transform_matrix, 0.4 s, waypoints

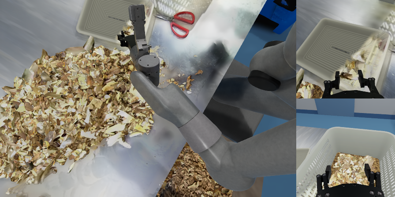R 459 -337 312, 93 25 -29, 26 -97 1, 71. L 508 149 79, 62 -48 -62, -70 -69 -16, 39. Camera 298 376 768, 4 -7 -100, -86 -50 1
right matrix: 0.277 0.259 0.925 0.459 0.085 -0.966 0.245 -0.337 0.957 0.011 -0.289 0.312; gripper: 0.071
left matrix: 0.352 -0.702 0.618 0.508 -0.538 -0.693 -0.480 0.149 0.765 -0.164 -0.622 0.079; gripper: 0.039

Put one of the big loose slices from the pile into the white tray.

left matrix: 0.386 -0.771 0.506 0.530 -0.632 -0.621 -0.464 0.052 0.672 -0.141 -0.727 0.071; gripper: 0.000
